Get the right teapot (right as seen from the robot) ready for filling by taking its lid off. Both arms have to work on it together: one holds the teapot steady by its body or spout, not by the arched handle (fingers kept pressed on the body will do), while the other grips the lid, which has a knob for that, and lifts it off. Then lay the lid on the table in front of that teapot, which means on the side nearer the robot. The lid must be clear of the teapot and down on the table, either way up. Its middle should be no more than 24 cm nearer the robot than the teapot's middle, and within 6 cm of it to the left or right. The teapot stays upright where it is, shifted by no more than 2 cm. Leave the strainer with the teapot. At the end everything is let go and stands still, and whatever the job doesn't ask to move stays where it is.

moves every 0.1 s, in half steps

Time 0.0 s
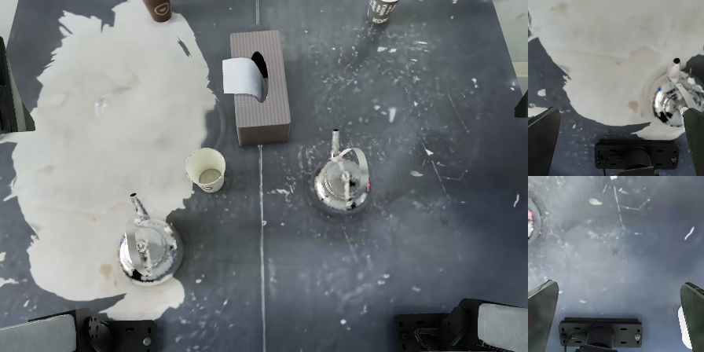C570 R594607308498587549600502502087 L417607303499588547600500503087

R490516505495508510494 L528510499504510496500
R479534510490514521494 L559520495511520493500
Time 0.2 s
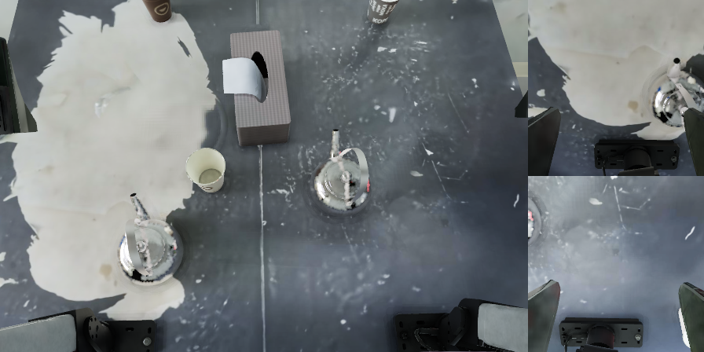C570 R594608308498588548600502501083 L418609302500589546600499502087

R479534510490516521500 L559516495513522493500
R471540513488520527493 L571502496521526490494
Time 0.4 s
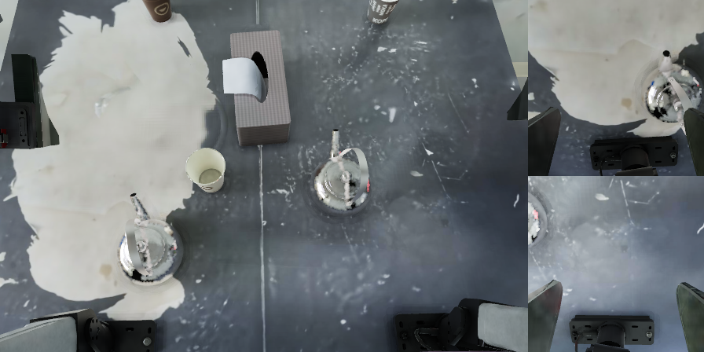C570 R593612309496589545600507496080 L423612301504589546600498495086

R465540515487522531493 L576496503527528488494
R465536513487520529500 L574502501523526488500
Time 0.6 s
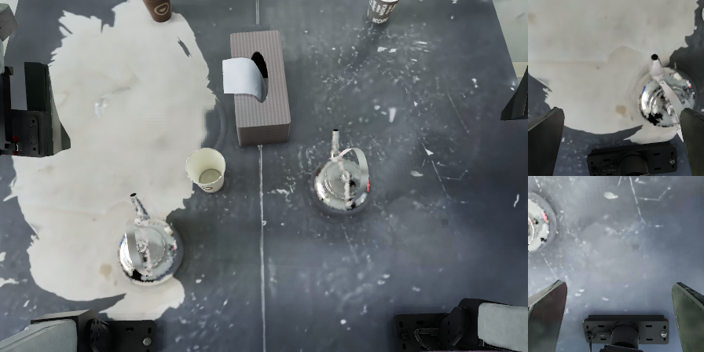C570 R591615309493591542599512491075 L428613300509587549599496488081

R461538513485522533493 L580504503523528486500
R459538512485524535494 L584504506526528484500
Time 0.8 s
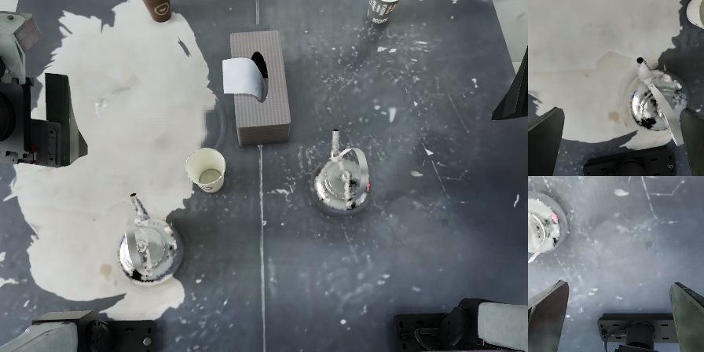C570 R590618310490591539597517485070 L434615300514585551598495481081

R459534510487522531500 L576504505523526486500
R459536510485524531494 L580502503526526484494
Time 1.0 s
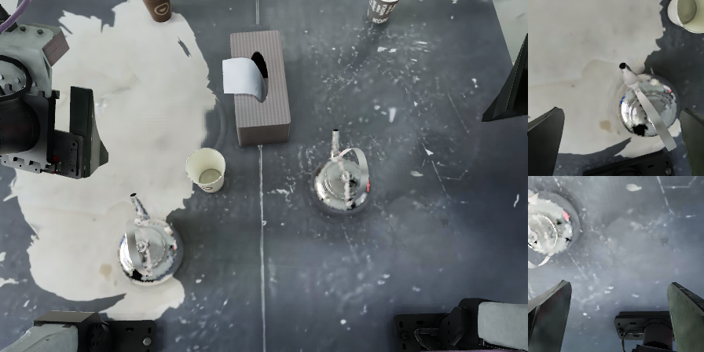C570 R588621310486592536595522479067 L439618299520583552596493474080

R457536510483526533494 L584500506526526484494
R459532508483522531500 L578500505524524484500
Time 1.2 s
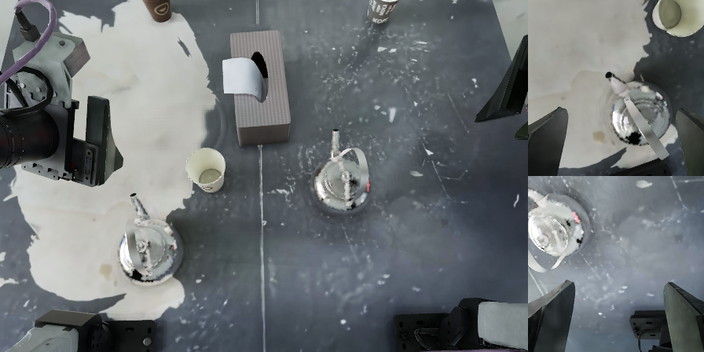C570 R586624311483593534592527472063 L445620298526581553594492466076

R455534506481524530493 L580498505524526482500
R453534504479524532493 L584500508526528482500
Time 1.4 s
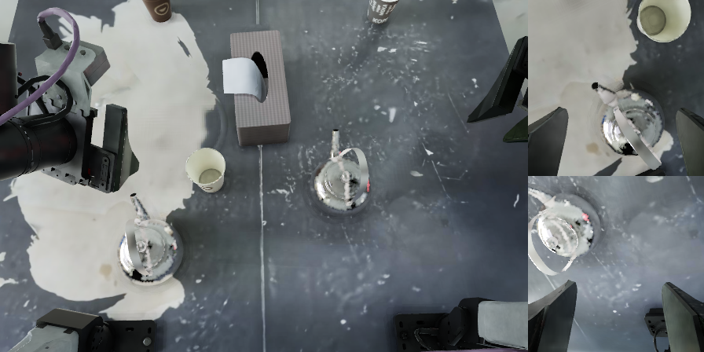C570 R584627311480593531589531465058 L450622298531578554591491460076

R456528500481522528500 L578498505524526482500
R456530500479524530494 L582496503524526482494
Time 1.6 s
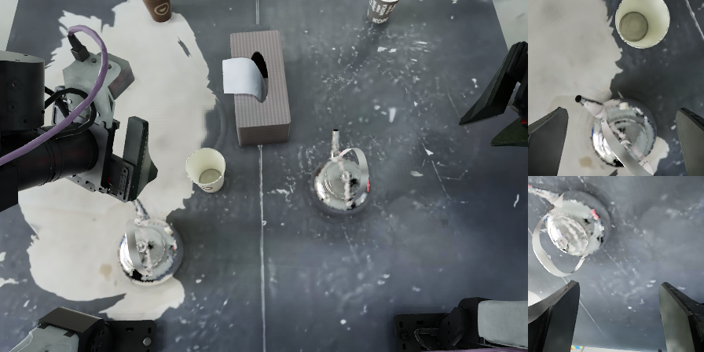C570 R582629312477593528585534459055 L456624298537576554588490453075

R454532500477526530494 L586494506526526480494
R458528500479522528500 L580492503524526482500
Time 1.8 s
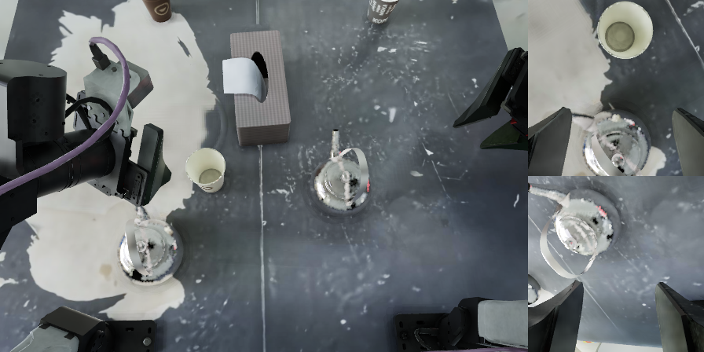C570 R580632311474593525580536452051 L462627297543573553584490447070

R456530498477524528493 L584494506524526480500
R456530498475526530494 L588494508526528478500
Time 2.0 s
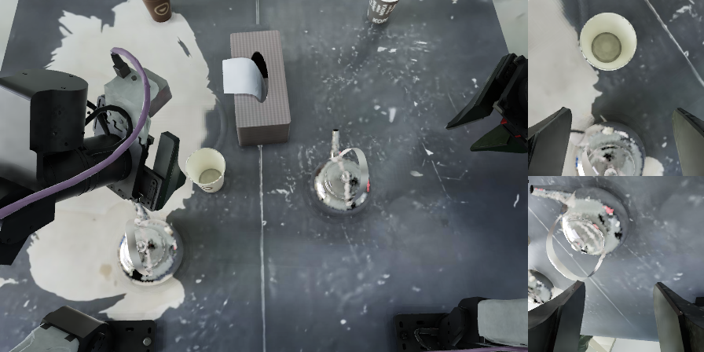C570 R578634312471593523576537446046 L467629297548570553580490441070

R458526496476524526500 L582492503524526480500
R458526496473524528494 L586490504524528478493
